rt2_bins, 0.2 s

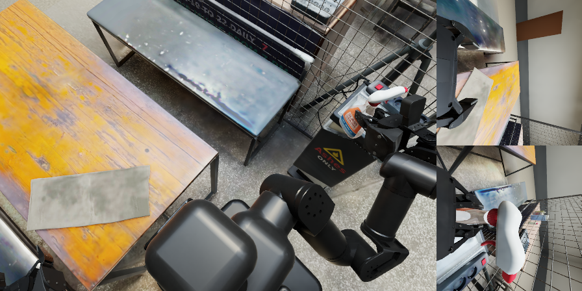R -44 -641 184, 76 -41 -50, -47 -88 0, 35. L 462 332 148, 94 -24 -25, -25 -97 0, 105. Camera 47 -25 954, 23 -28 -93, -77 -64 0

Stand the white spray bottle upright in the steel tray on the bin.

0 128 127 128 128 128 128 255 128 128 128 128 128 128 0
